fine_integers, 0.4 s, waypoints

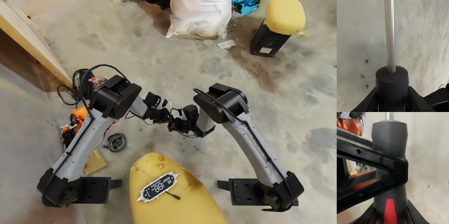R 300 -7 191, 15 71 -69, -2 -69 -72, 25. L 344 -4 189, 0 -73 -69, 1 -69 73, 26. Camera 50 2 997, 39 1 -92, 1 -100 0
30041,-736,19054,-23318,1013,-1709,2452,34425,-373,18885,23272,63,-26,2623

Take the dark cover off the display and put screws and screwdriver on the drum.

30076,-785,19009,-23309,946,-1741,5386,34317,-283,18893,23212,27,-162,1620
